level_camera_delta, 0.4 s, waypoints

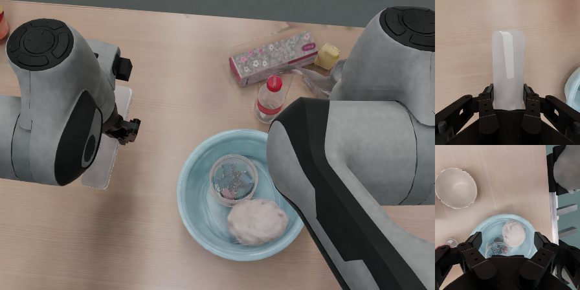R 155 676 163, -7 98 -19, -29 -21 -93, 85. L -189 757 268, -1 100 5, 98 2 -21, 43. Camera 883, 0 95 31, 100 0 0

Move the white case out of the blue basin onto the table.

R424579493484521505500 L418555537495502499460
